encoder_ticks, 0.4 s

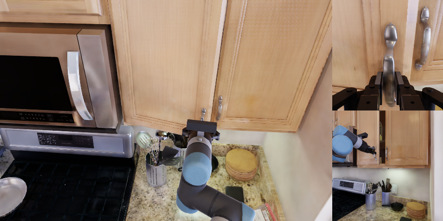R joints -210 -100 105 -168 -67 -7, 603 -78 601, 96 -10 -26, -11 -99 0, 14. Camera -120 -1 1214, 79 6 -60, 7 -100 0
-337,907,3240,136,1282,1973,14

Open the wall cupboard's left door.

-321,848,3285,146,1240,1986,0
